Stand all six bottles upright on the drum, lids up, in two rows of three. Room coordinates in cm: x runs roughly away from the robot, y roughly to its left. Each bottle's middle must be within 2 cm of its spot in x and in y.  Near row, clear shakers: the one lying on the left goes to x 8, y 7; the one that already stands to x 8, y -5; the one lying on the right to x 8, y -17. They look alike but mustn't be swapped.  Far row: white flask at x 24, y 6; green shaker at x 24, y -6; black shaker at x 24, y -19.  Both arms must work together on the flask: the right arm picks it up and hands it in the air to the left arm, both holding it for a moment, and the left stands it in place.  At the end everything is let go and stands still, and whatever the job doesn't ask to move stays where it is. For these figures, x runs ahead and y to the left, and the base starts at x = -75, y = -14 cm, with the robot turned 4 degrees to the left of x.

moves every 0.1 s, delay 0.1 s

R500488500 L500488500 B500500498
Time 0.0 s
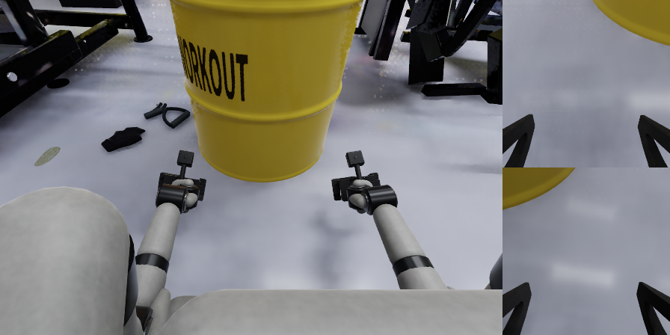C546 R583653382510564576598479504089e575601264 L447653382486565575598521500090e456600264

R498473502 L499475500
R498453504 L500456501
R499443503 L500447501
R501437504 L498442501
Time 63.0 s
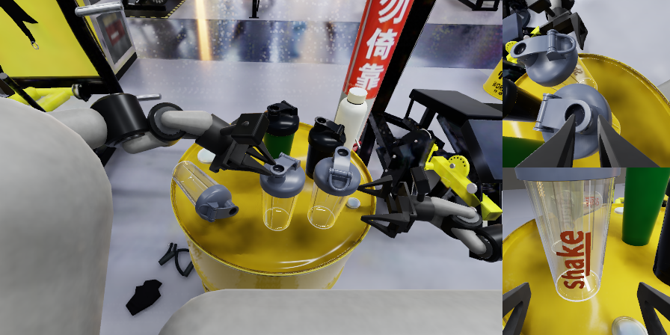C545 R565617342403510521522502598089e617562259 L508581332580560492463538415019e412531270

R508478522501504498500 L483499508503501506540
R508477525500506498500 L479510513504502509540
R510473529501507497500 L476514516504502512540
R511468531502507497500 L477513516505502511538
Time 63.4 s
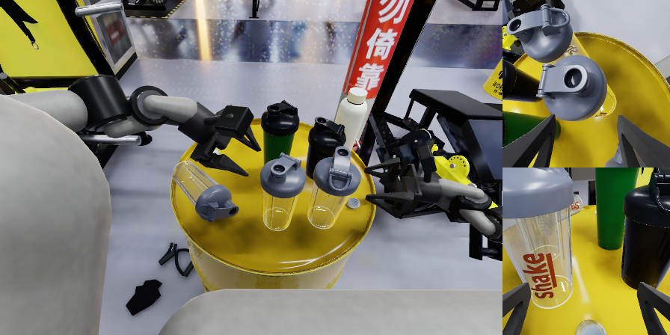C545 R569610351405514528529502596089e618557261 L499582336572569494457538418059e411527269

R511469530501508497500 L479513515505502511526
R510471528500507497500 L478513516505502511510
R509470528500507497500 L478513515505503511500
R510469529501509497500 L477512515506503511500
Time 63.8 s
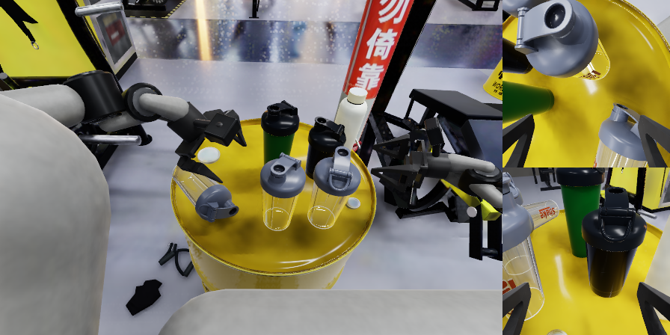C545 R573600362409518538539501592089e619551263 L489589342560580498450535421089e412528270

R510470527501509498500 L477512514505502511500
R510470527500508498500 L476513513505502511500
R510470528500509497500 L476514513506503511500
R509468529501510497500 L476514513505503510500
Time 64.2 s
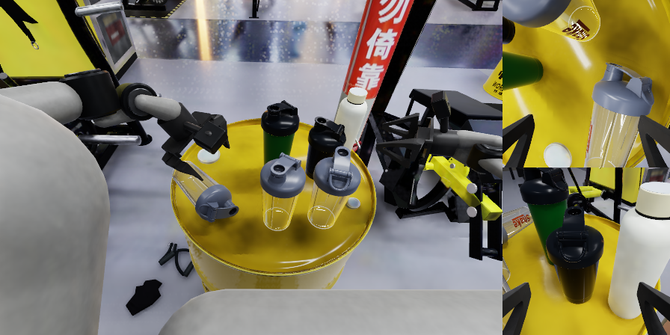C545 R578591372415523548550501587089e620546265 L479595348545589503442532425089e412530271

R507471525501508499500 L477517513504503510500
R505474521500507499500 L476519514505503511500
R504478519500507499500 L480518512505503510500
R502484513501504500500 L490510507502502505500
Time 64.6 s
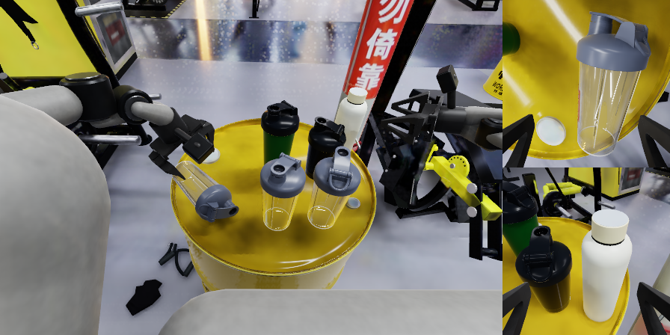C545 R582582381423526558560500580089e619543267 L468602354531595509435528430089e413532273

R500487510501503501500 L493507506502502504500
R501491508 L491508507502502505500
R502490509501503500500 L490509506502502505500
R502489508 L492508505501502504500
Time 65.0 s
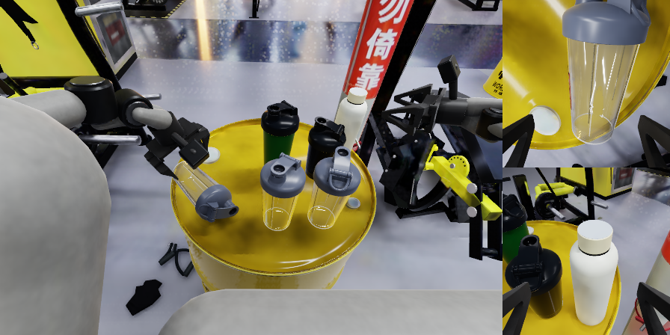C545 R583579384425527560563500578089e619542268 L463606357523597512431525432089e413534274

R500490507501502500500 L495505504501502503500
R500492505 L496504503501501503500
R499494504 L497504502501501502500
R499495503 L497505503501501502500
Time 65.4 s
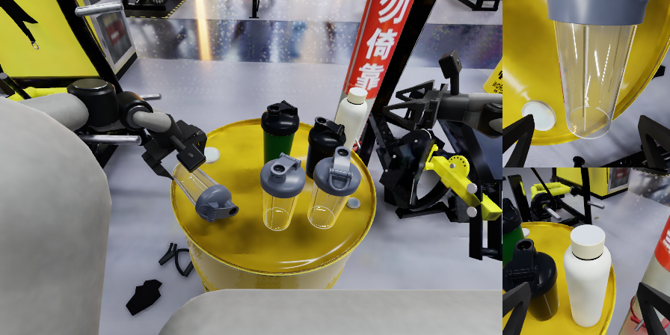C545 R584578385426527562564500577089e619542268 L461608359519597513429523433089e413535275

R499495503 L496505503501501502500
R499495502 L497504503501501502500
R499495502 L499502502
R499496502
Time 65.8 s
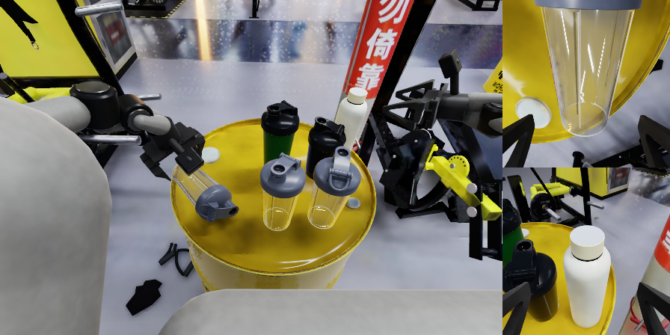C545 R584578386426527562564500577089e619542268 L458610360516598514428521434089e414536276

R499497501 L502499501
R499498501 L502499501
hold
hold
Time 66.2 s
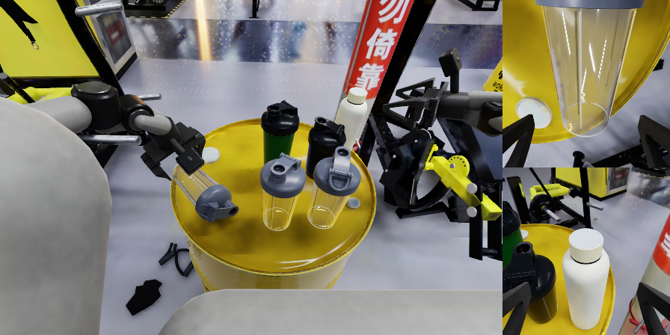C545 R583577386426526562564499577089e619542268 L459610360516598514428521434089e414537276

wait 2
L501507500
L503514501500501501500
L505524501
L507528502499501500500
L506530501
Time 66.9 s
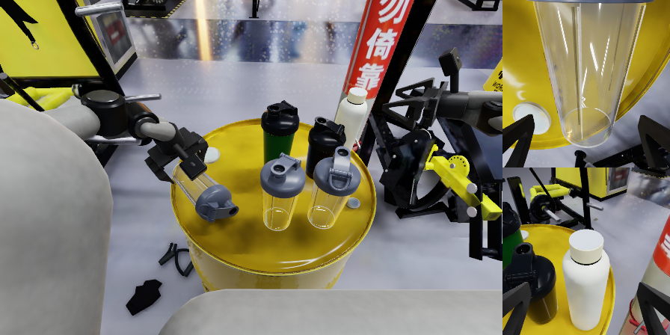C545 R583577386426526562564499577089e619542268 L459616362514598515427521435089e415540278

L507529501
L506523501
L505517500
L503510500
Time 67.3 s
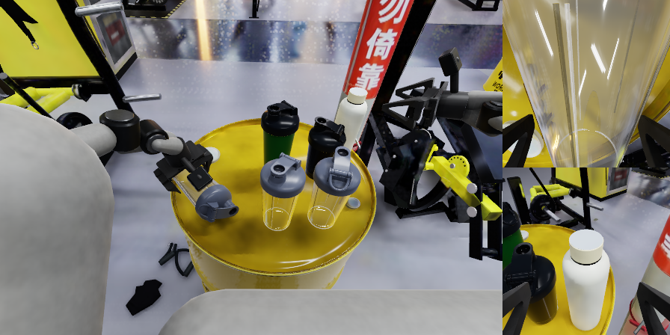C545 R583577386426526562564499577089e619542268 L461627363515598514427520435089e417547280

L502507500
L502503499500501500460
L502501499500501500460
L501500499500500500460
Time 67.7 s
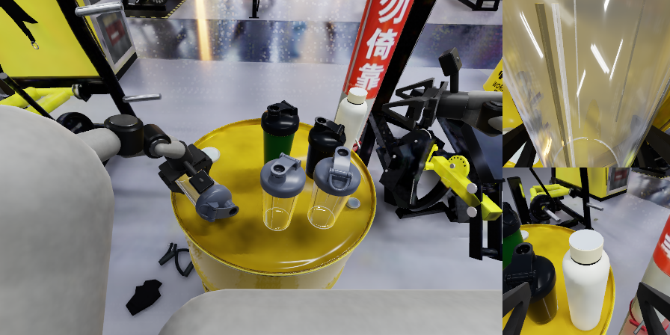C545 R583577386426526562564499577089e619542268 L461629363515598514427520435076e418549281

L501500499500500500460
L501500499500500500460
L501495499
L501489499
L500479498
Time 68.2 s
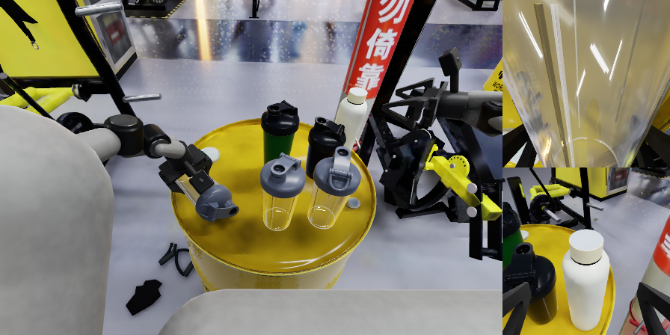C545 R583577386426526562564499577089e619542268 L462629363515598514427520435075e418548281

L500468501
L498474505
L498487505
L499496501
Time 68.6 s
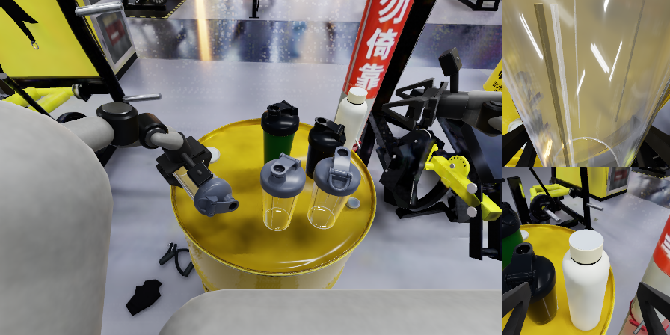C545 R583577386426526562564499577089e619542268 L462622362515598514426520436075e416544280

L499497500
L499497500
L500498500
hold
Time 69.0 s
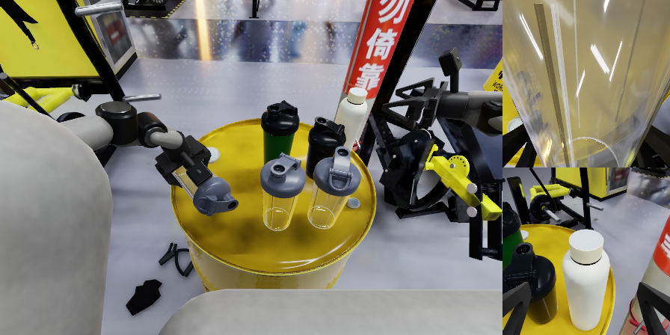C545 R583577386426526562564499577089e619542268 L461621362515598514426520436075e416544280

L501498500
hold
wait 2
L500498500498499497490
L502497499496497494490
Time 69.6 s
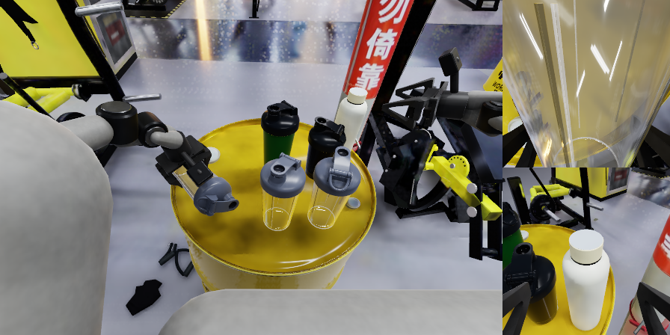C545 R583577386426526562564499577089e619542268 L462621362516598513427520435075e416544280

L502495499494496492490
L503494498493495490490
L505493497492494487490
L506492496491494485490
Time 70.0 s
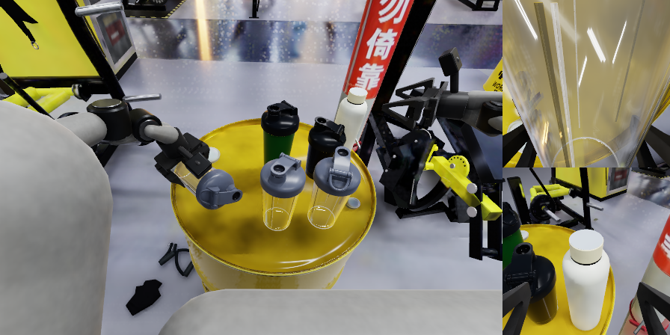C545 R583577386426526562564499577089e619542268 L464619361527596506434523428075e416544280

L506494495490493484490
L507494495490493484490
L508494495490494484490
L508493494491494484490
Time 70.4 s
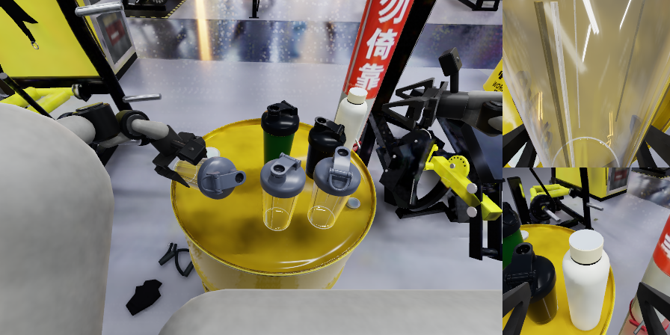C545 R583577386426526562564499577089e619542268 L466616359548588497448525418075e416546280

L510494494491493484490
L509494492491494484490
L508495492491493484490
L509495491491493484490
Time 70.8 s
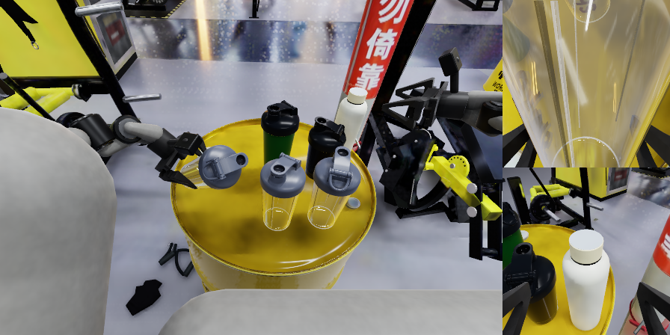C545 R583577386426526562564499577089e619542268 L471613356568573491462524411075e416549279

L509496490491493484490
L509497489491493484490
L511497488491494484490
L512497487491494484490
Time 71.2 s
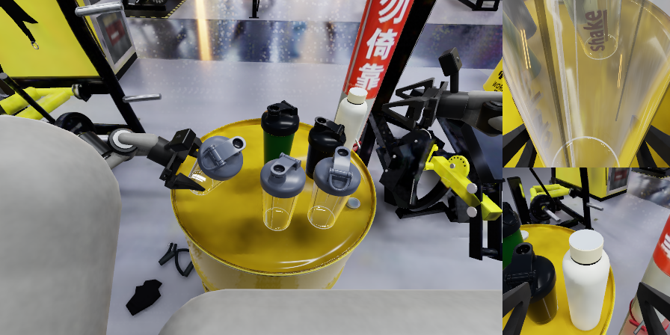C545 R583577386426526562564499577089e619542268 L476610353584554491477519405075e416552277

L514497486491493484490
L515496486491493484490
L516498486492493483490
L516500486492493483490
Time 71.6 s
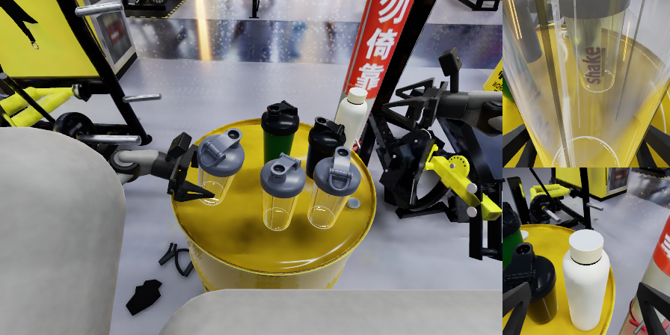C545 R583577386426526562564499577089e619542268 L481609347595532493490510401075e415555273

L515508485492493485490
L513513488493494488490
L509511493496496491490
L506510497499498495490
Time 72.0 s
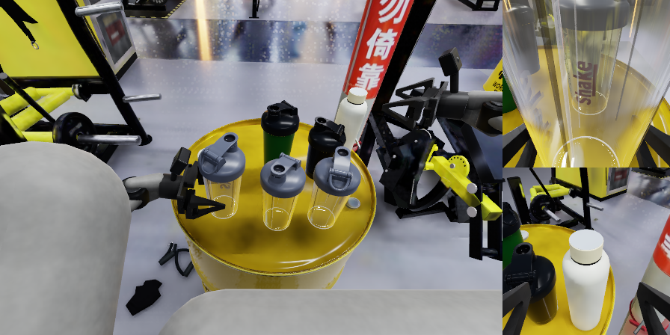C545 R583577386426526562564499577089e619542268 L487612341599513498498499400075e415560270

L501511500
L499510502
L500509501501499499490
L501507500e504511498
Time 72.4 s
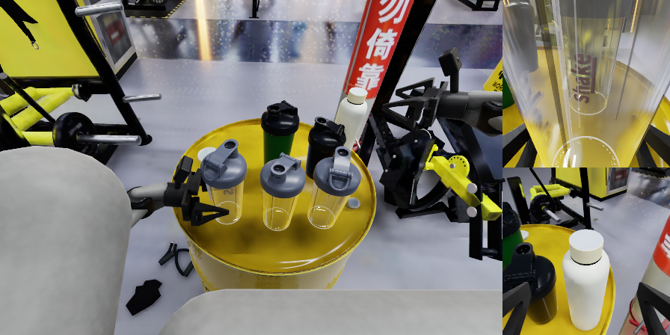C545 R583577386426526562564499577089e619542268 L488616341600510500500498400075e417565270

L501508499
L501508500
L501508499
L499505501
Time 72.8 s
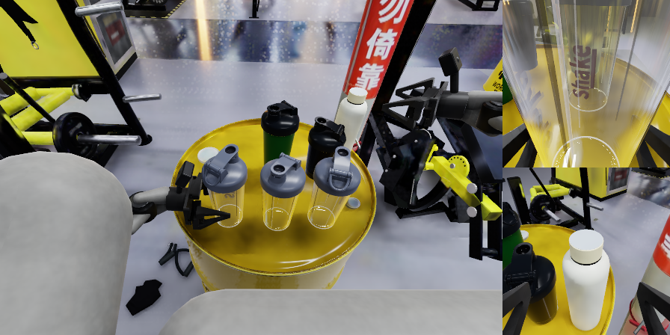C545 R583577386426526562564499577089e619542268 L488619341600509500501498400075e418568270

L500503501
hold
hold
hold
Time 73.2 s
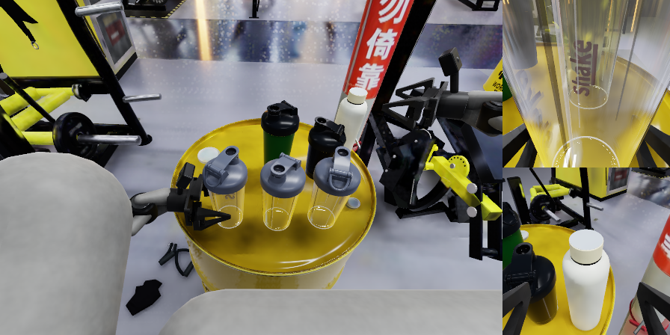C545 R583577386426526562564499577089e619542268 L488620341600509500501498400075e418569270

hold
hold
hold
hold
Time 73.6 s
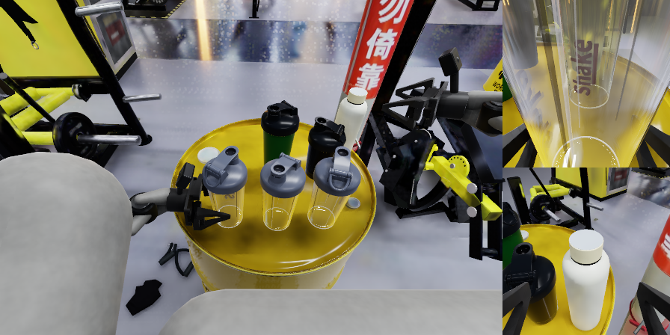C545 R583577386426526562564499577089e619542268 L488620341600509501501499400075e418569270

R494501506 L499499500500500500516
R488504512 L499499500500500500516
R479506519500501500500 L492499500500500500514
R474507522 L485499499
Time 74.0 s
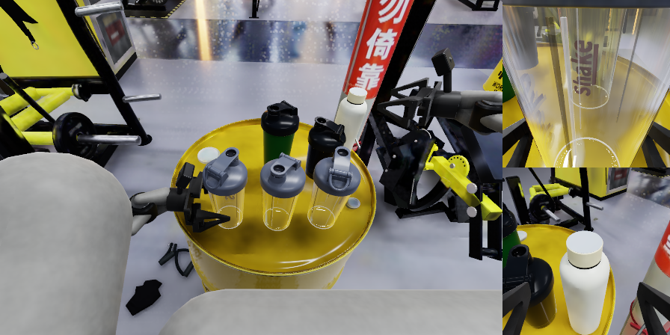C545 R581578389427527563565500576089e617545271 L488620341600509500500499400088e418569270

R472506522 L474499500
R473507520 L467499499
R478508515 L465499500
R482506512 L467499499
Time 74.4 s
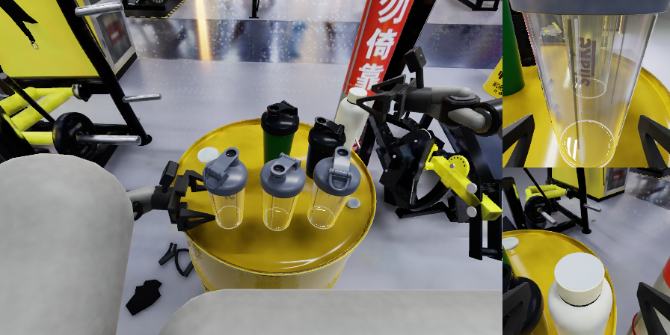C545 R572580398427526563565499576089e613552278 L478619341600509500500500400089e417568269

R490503506 L480500499
R493502503 L487501499
R495503502 L487500498
R496504502500500500460 L490499500
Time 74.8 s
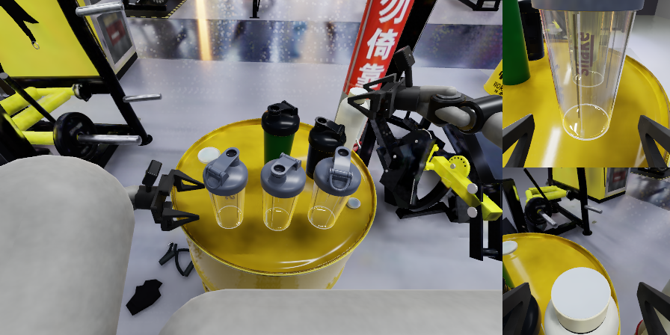C545 R568581401427525563565499576089e610554281 L470619341600509500500500400089e416567268

R498504500500500500460 L496500500
R498504499499500500460
R498503499499500499460
R498503499500500499460
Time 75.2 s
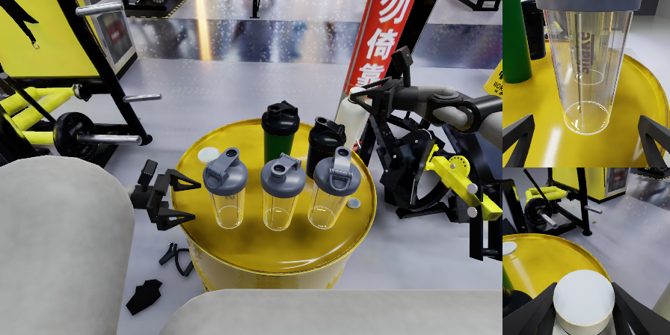C545 R568581401427525563565499576044e610554282 L469619341600509500500500400089e416567268

R498503499500500500460
R499503499499500500460
R499496499
R499491499
